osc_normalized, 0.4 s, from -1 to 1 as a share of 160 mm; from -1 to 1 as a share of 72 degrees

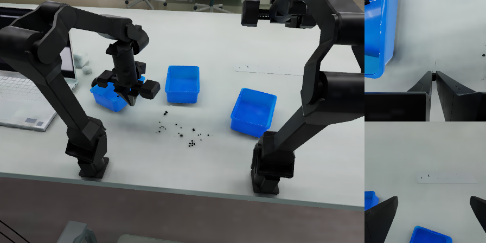R 351 -232 282, 76 -2 -65, -1 -100 1, 86. L 213 172 66, 0 1 -100, -25 -97 -1, 4. Camera -341 -42 557, 70 6 -71, 10 -100 1

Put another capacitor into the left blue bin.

[0.000, 0.000, 0.000, 0.000, 0.000, 0.000, -1.00, 0.478, 0.373, 0.083, -0.001, 0.001, 0.233, 1.00]
